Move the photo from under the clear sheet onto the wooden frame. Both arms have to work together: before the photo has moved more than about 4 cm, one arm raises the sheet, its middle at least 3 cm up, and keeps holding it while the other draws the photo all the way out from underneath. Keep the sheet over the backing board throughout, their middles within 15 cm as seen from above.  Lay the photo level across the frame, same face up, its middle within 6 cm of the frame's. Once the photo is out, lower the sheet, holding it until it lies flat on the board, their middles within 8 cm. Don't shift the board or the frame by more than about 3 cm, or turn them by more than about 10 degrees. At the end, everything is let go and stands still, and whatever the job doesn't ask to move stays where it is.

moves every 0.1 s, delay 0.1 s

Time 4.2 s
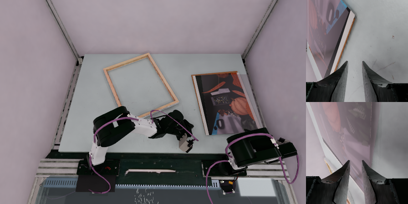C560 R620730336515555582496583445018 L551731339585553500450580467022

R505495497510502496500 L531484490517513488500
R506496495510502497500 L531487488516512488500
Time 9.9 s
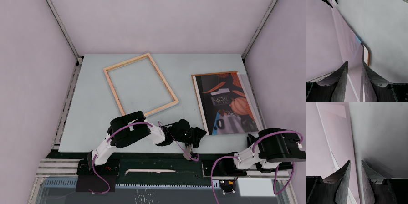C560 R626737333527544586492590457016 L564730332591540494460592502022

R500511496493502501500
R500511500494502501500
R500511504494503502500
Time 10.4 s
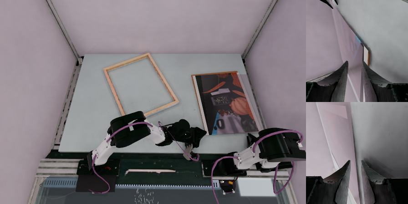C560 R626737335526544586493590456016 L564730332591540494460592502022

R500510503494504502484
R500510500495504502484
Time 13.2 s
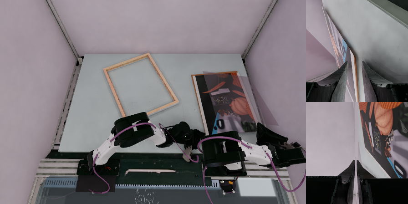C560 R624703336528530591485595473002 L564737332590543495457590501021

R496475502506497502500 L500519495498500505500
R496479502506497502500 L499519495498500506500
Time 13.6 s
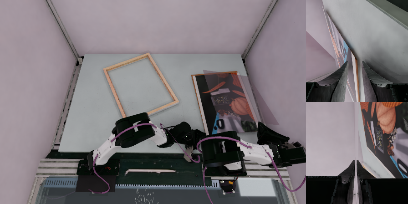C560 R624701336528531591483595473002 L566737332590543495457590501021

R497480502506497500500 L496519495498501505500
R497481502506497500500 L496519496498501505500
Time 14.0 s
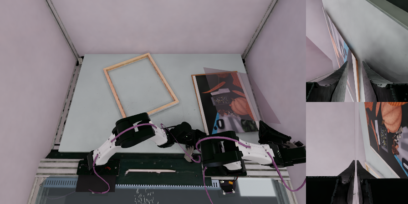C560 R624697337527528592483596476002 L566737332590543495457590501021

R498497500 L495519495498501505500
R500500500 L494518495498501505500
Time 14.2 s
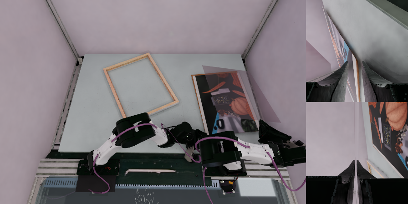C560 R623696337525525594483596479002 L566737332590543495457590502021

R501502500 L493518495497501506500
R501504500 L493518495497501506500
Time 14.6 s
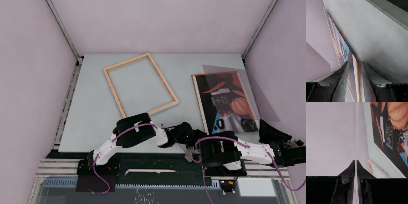C560 R623695337525525594483596479002 L567737332590542495458591502020

R501503500 L493517495497501506500
R501502500 L493517495497500506500
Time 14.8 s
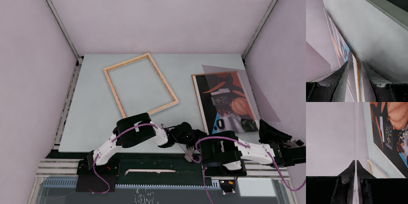C560 R623695337525525594483596479002 L567737332590542495458591502020

R501502499 L493517495497500506500
R501502499 L493518495497501506500
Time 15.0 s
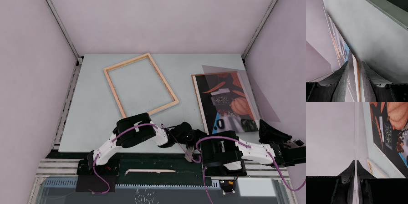C560 R623696337524525594483596478002 L567737332590542495458591502020

R501502499 L493517495497501506500
L493518495497501506500
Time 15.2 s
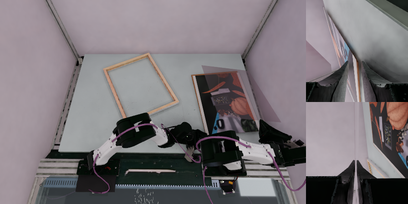C560 R623696337524525594484596478002 L567737332590542495458591502020

L493517495497501506500
L493518495497501506500
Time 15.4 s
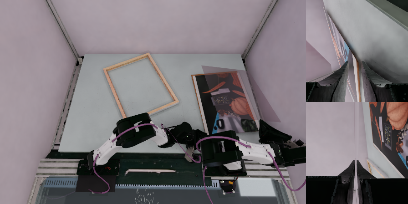C560 R623696337524525594484596478002 L567737332591542495458591502020

L494518495497501506500
L496518494497500506500
L498518494497501506500
L499516495497500506500
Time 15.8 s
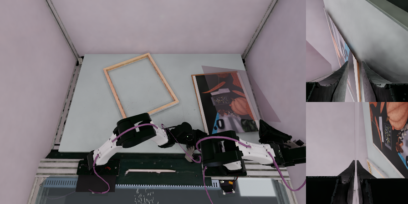C560 R623696337524525594484596478002 L567737332591542495458591502020

L500515497498500506500
L500516499497500506500
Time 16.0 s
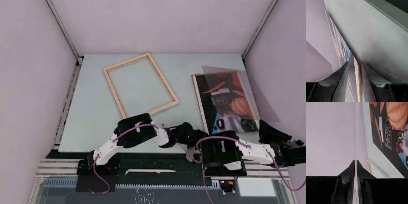C560 R623696337524525594484596478002 L568737332591542495458591502020

L500516501498500506500
L500516501497500506500
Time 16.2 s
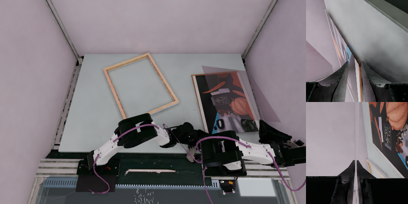C560 R623696337525526593484596478002 L570737332591541495459591502020

L497515501498500506480
L495514500498500506480
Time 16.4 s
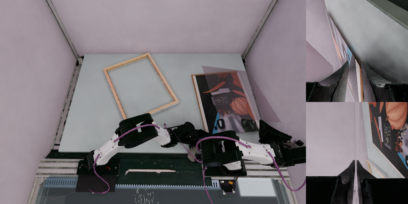C560 R623696337525526593483596478002 L571738332591542495458591502016

L495511500498500504489
L497504501
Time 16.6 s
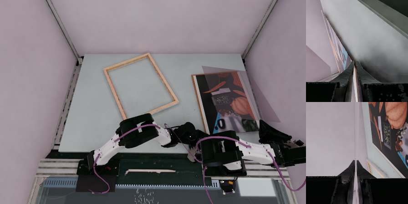C560 R623696337525526593483596478002 L570739332590543495457590502004

L498502501499500501500
L499501501499500500500
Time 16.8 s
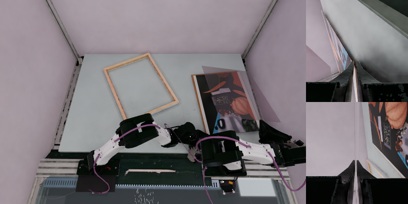C560 R623696337525526593483596478002 L570739332590543495457590502004

L500499501
L500498502500500499497
L498488502500500494497
L496478502500500488497
L496468502500500483497
L497458502500500479497
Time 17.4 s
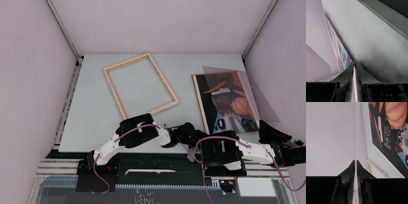C560 R623696337525526593483596478002 L570739332591542494458591501004

L501449503500500475497
L504440504501500472498
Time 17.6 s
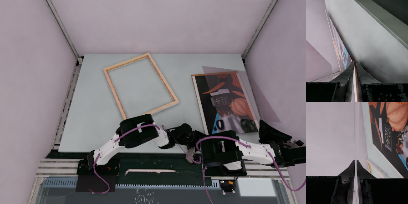C560 R623696337525526593483596478002 L568738331592538494462592500003

L506442505502500475498
L506445505503501478498
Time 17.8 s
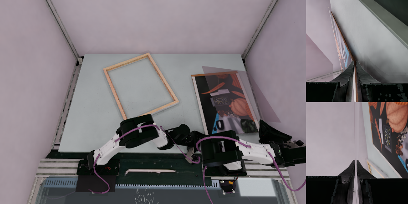C560 R623696337525526593483596478002 L568737330594532493468595497003

L507447506504501481498
L506450507505500482498
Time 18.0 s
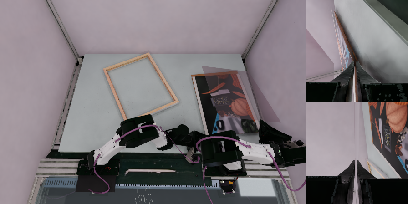C560 R623696337525526593483596478002 L568736330595530493469595496003

L506452508506500483498
L505452508506500483498
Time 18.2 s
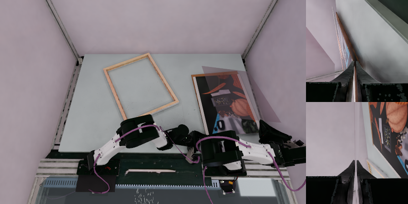C560 R623696337525526593483596478002 L568735330595529493470595496003

L505454508506500484498
L505458507505499486499
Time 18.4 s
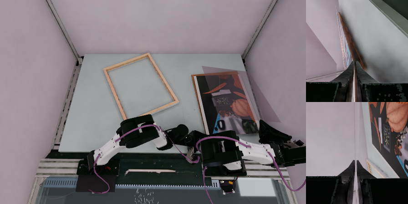C560 R623696337525526593483596478002 L568734330596527492473596497002

L505461505505499487499
L505466503504500489499
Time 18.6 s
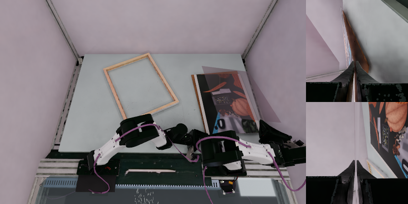C560 R623696337525526593483596478002 L568732331597524493476597497002

L504471502504500491499
L503478501503500494499
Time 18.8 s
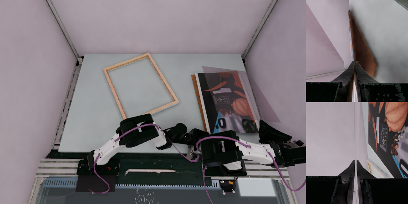C560 R623696337525526593483596478002 L569727331598519493481598499001

L502488501502500497499
L501497501
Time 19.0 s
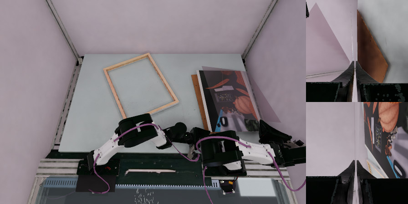C560 R623696337525526593483596478002 L570724332599516494484599500001

L500504500
L500506500
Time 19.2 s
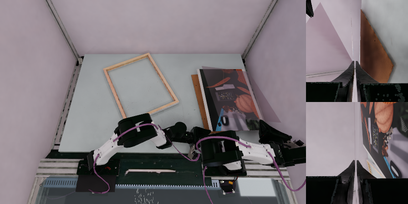C560 R623696337525526593483596478002 L570723332599515494485599501001

L500506500
L500506500
L500506500
L500506500
L500506500
L500505500
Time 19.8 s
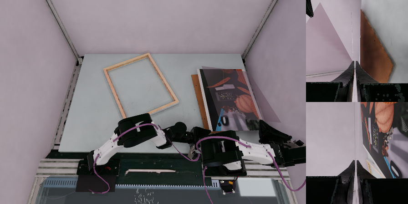C560 R623696337525526593483596478002 L570723332599515494485599501001

L500504500
L500503500
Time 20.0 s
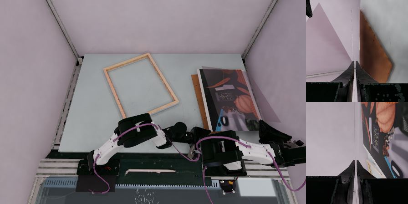C560 R623696337525526593483596478002 L570723332599516494484599501001

L500502500
hold
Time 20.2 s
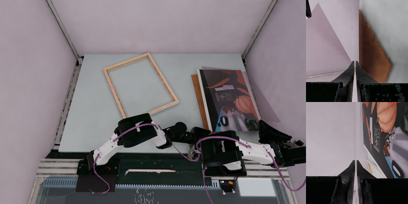C560 R623696337525526593483596478002 L570724332598516494484599501001

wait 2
L492499505499495500500
L483498510499489501500
L470495516499482501500
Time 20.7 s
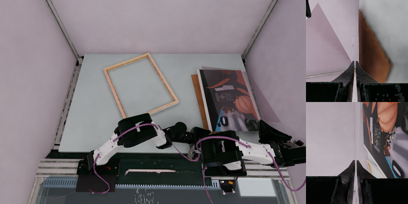C560 R623696337525526593483596478002 L568725332598518495482598500001

L461487521499477500500
L470477520500480496500
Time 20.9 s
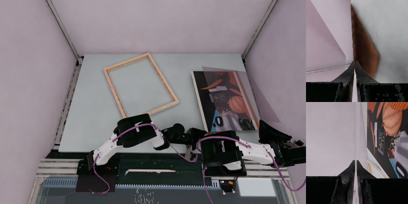C560 R623696337525526593483596478002 L564728333598521501479598499001

L469476523500478496500
L466477524500477495500
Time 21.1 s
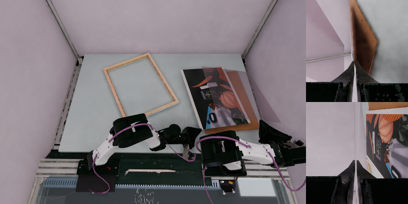C560 R623696337525526593483596478002 L558725337597522512478598498001

L467481520499480496500
L464479522500479495500
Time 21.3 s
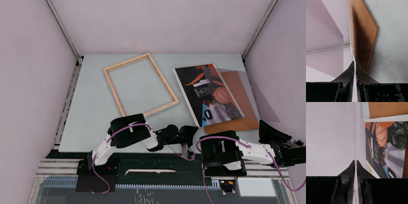C560 R623696337525526593483596478002 L552726339595524521476597495001

L463477523500478494500
L465479520500479494500
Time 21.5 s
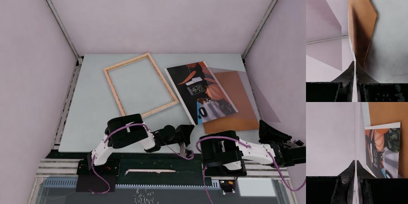C560 R623696337525526593483596478002 L548724342593524529477597494001

L462480521500478495500
L460480522500478495500
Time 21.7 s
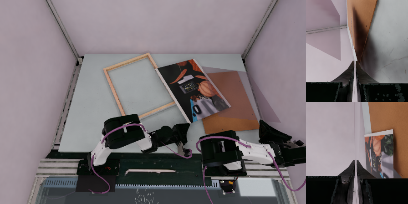C560 R623696337525526593483596478002 L544724343591524535477597493001

L460482521500479495500
L457483522500478495500
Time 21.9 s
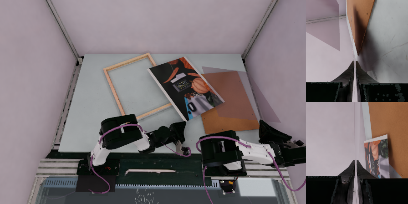C560 R623696337525526593483596478002 L539722346587525542477597491001

L455484524501477495500
L455486523500478495500
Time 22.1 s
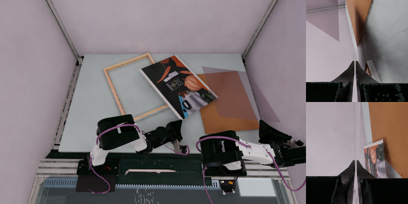C560 R623696337525526593483596478002 L534721348583525550477597490001

L453487523501477495500
L452487523501477494500
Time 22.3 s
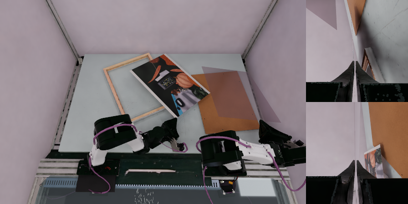C560 R623696337525526593483596478002 L526721351577525559478597488001

L454488522501478495500
L453496521500478495500
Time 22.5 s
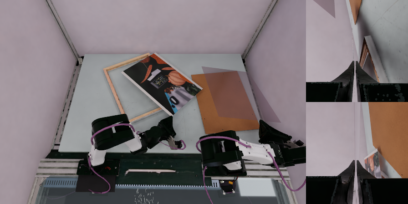C560 R623696337525526593483596478002 L520721354571525566478597486001

L455502520499478495500
L457509517499480496500
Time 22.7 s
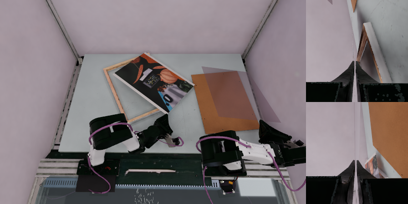C560 R623696337525526593483596478002 L516721356567525570480597485001

L467516512498484497500
L476522508498488498500
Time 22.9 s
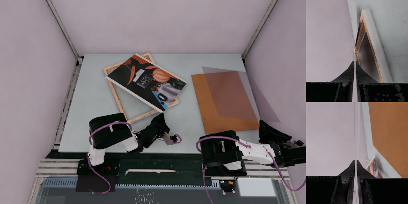C560 R623696337525526593483596478002 L509721359560524577482597484001

L484527504497492499500
L486525502497494499500
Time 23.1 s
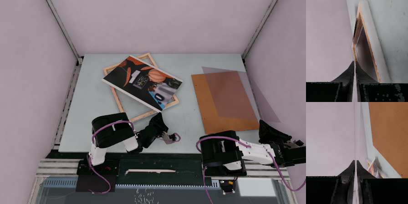C560 R623696337525526593483596478002 L508724360558524578483597483001

L487522502497494499500
L487521502497494500500
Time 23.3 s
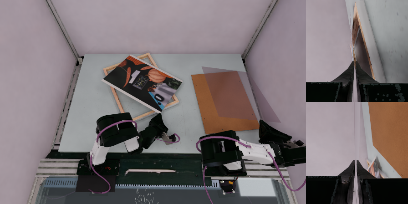C560 R623696337525526593483596478002 L508726360558524578483597483001

L486522502496494501500
L486523502496494501500
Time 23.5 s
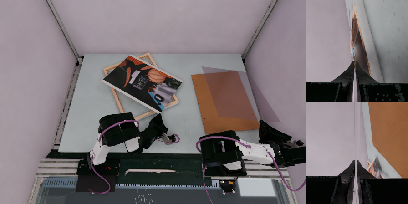C560 R623696337525526593483596478002 L508727360558523578484597483001

L486523502495494501500
L486525502495494502500
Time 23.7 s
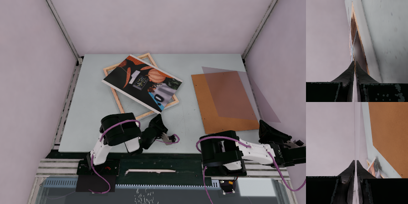C560 R623696337525526593483596478002 L508728360558523578483597483001

L487522502495494501500
L487519502495495501500
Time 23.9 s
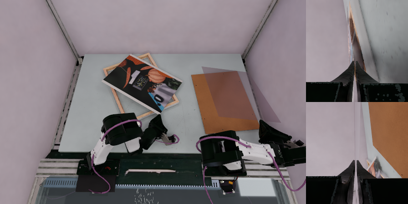C560 R623696337525526593483596478002 L508729360558523578484597483001

L487518502495495502500
L488518502495495502500
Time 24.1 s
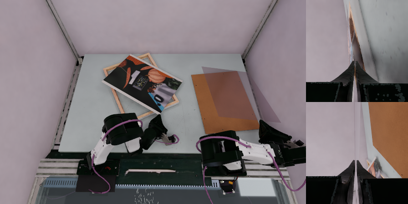C560 R623696337525526593483596478002 L507729360557523579484597483001

L488518501495495502499
L489518501495495502499
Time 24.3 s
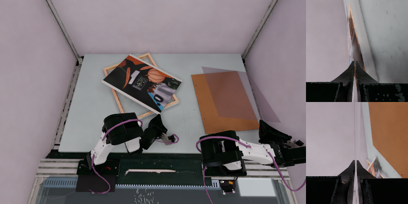C560 R623696337525526593483596478002 L507729360557523579484597483001

L489517501496495502499
L490514501497496503499
